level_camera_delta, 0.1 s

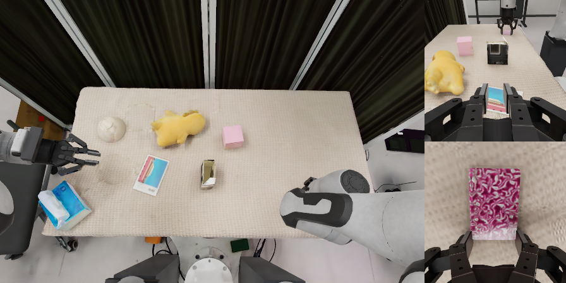R 340 854 102, 0 100 0, -29 0 -96, 53. L -369 693 211, 93 38 -4, -4 0 -100, 20. Camera 871, 1 93 36, 100 -1 0

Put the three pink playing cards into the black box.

R498498497499500500477 L500500500500500500499
